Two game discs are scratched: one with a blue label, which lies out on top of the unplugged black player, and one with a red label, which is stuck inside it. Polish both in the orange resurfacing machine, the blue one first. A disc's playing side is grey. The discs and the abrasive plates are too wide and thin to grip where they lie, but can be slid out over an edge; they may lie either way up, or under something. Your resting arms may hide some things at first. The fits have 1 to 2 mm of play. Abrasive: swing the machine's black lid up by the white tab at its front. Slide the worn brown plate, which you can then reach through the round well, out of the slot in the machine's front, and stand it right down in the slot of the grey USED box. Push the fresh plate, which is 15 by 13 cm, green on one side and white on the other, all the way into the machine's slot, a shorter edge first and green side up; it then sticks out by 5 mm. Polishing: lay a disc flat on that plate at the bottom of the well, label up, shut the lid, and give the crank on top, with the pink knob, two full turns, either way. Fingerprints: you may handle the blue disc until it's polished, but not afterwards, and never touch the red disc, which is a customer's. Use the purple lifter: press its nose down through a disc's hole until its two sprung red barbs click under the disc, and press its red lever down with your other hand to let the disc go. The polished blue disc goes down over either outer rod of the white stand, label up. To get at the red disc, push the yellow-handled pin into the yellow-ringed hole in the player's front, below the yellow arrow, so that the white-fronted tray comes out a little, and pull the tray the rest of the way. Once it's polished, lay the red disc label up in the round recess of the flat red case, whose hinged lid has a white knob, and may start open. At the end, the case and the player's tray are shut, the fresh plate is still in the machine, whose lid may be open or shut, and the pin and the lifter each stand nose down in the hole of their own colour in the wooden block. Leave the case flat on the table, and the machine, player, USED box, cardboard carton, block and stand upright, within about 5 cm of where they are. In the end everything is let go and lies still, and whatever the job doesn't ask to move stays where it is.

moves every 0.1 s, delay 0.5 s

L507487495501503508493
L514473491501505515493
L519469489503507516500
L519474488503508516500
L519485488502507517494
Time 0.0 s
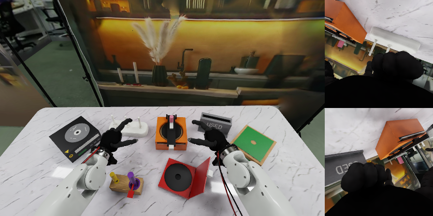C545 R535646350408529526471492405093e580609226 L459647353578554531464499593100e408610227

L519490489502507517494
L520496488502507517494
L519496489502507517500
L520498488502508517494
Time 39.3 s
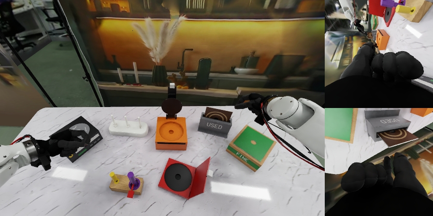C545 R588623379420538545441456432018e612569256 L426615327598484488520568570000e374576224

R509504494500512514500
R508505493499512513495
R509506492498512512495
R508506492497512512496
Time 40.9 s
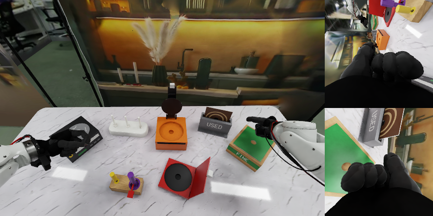C545 R601632368464501593459410485000e613576243 L426615327598484488520568570000e374576224

R507508492490513510500
R508506494492512508500
R507504496493510507500
R506504497494508506500
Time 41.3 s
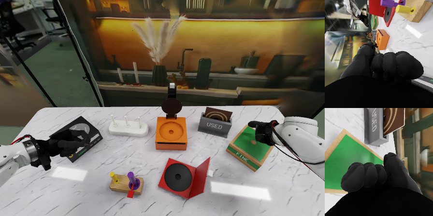C545 R603636364481511598473404506000e612579243 L426615327598484488520568570000e374576224

R504500499497504503500e502495504
R503501499498504503500e503494503
R505503497496505503500
R505504496495506504500
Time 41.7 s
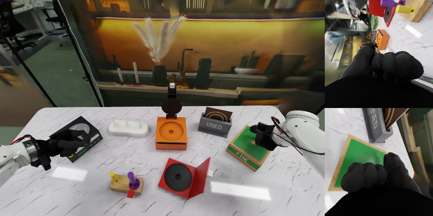C545 R606640360495524597488403523000e610581244 L426615327598484488520568570000e374576224

R504503497496506504500
R503502498497504503500
R502500500
R502498501
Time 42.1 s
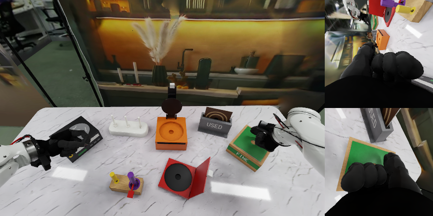C545 R607642359501529596495404529000e610581246 L426615327598484488520568570000e374576224

R501499501
hold
hold
hold
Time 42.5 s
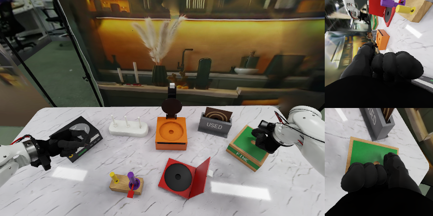C545 R608643358505534594501406534000e609582247 L426615327598484488520568570000e374576224

R501504501
R501509502500499500500
R499510501
R499510500
R499508500
R499507500
R499506500e503495502
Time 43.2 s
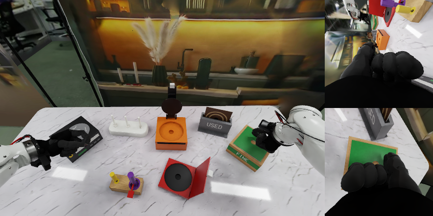C545 R609644359504533594501406533000e609582248 L426615327598484488520568570000e374576224

R499506499e503495502
R492506491
R485505485
R481505480
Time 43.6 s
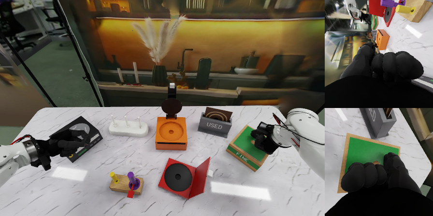C545 R609647359504533594501406533000e608583248 L426615327598484488520568570000e374576224

R481505479
R481505480
R480505480
R487505486
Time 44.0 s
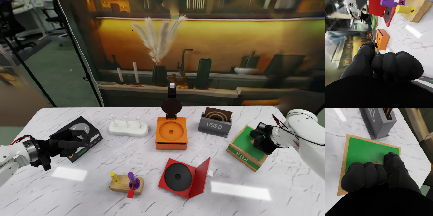C545 R606647357505532595501405532000e609582247 L426615327598484488520568570000e374576224

R494505492
R491494489
R485484483
R480484480503504499514
